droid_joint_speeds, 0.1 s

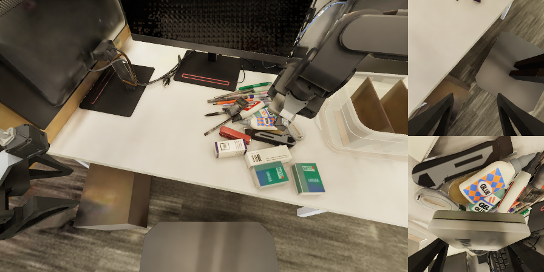R joints -81 40 96 -105 -16 70 44, 533 -189 94, 35 -5 -94, 53 83 15, 69. L joints -37 -68 27 145 72 -19 -68, 292 243 171, 24 -43 -87, -87 -50 0, 56. Torso joints 100. Base. Camera 219 26 461, 50 0 -87, 0 -100 0

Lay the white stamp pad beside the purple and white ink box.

[-0.10, -0.33, 0.18, 0.00, -0.86, -0.26, 0.78, 0.71, 0.00, 0.00, 0.00, 0.00, 0.00, 0.00, 0.00, 0.43, 0.000, 0.000, 0.000, 0.00]
